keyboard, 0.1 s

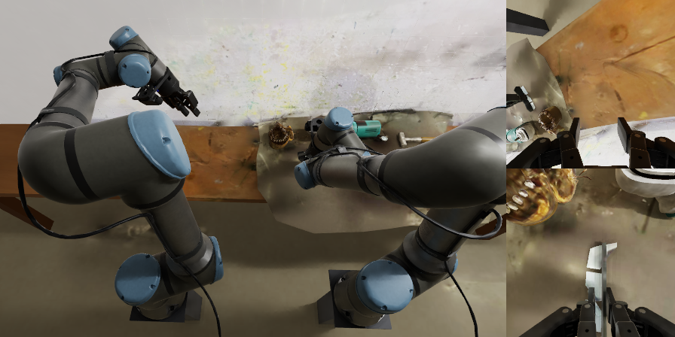R 203 933 599, -11 98 16, 99 8 13, 15. L -225 749 691, 42 90 -7, -82 41 40, 51. Camera 953, -1 85 53, 100 1 0

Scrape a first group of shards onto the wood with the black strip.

R> a6 s1 e1 z5 L> x1
